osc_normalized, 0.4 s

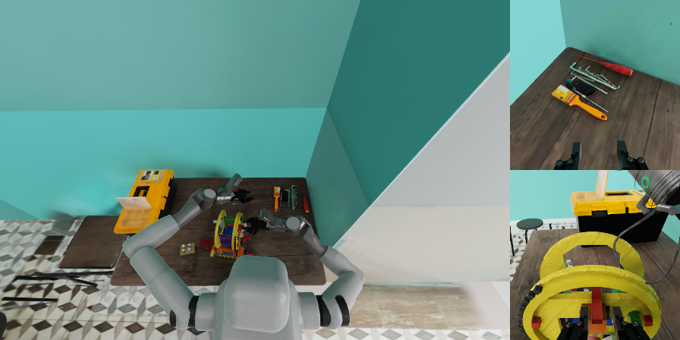R 375 65 231, 13 96 -26, 99 -14 0, 26. L 534 38 268, 37 -78 -51, -89 -46 6, 40. Camera -48 -1 1192, 64 1 -77, 0 -100 -1

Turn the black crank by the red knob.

[-0.048, -0.180, -0.017, -0.039, 0.025, -0.003, 0.25, -0.034, 0.350, 0.098, 0.182, -0.011, -0.110, -0.89]
